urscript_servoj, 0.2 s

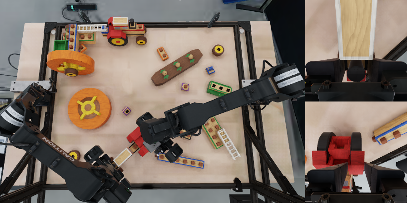R joints 20 111 82 -30 -12 -18, -193 -17 113, -36 40 -84, -75 -66 1, 31. L joints -41 126 108 -71 -1 97, -282 131 86, 0 -2 -100, -74 -67 1, 31. Camera -172 -22 805, 20 0 -98, -1 -100 0
servoj([0.3482, 1.9385, 1.4349, -0.5227, -0.2119, -0.3156]) # right
rq_move(156) # right
servoj([-0.7130, 2.2025, 1.8798, -1.2331, -0.0154, 1.6940]) # left
rq_move(155) # left

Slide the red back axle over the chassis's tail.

servoj([0.3510, 1.9536, 1.4544, -0.5256, -0.2110, -0.3131]) # right
rq_move(255) # right
rq_move(255) # left
